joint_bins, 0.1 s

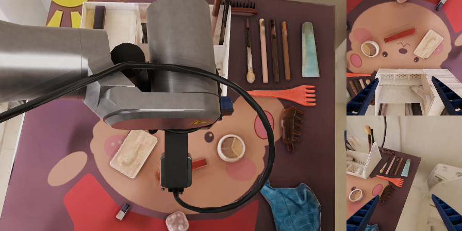R joints 18 -23 -33 -143 124 -71 71, 339 -320 170, 78 20 -59, 27 -96 4, 101. L joints -104 33 -88 -94 -88 -73 4, 368 -8 131, 9 1 -100, -3 100 1, 100. Camera 159 -6 802, 30 0 -95, 0 -100 0

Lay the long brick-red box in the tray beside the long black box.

128 128 128 128 128 128 128 255 127 128 128 116 125 129 113 254
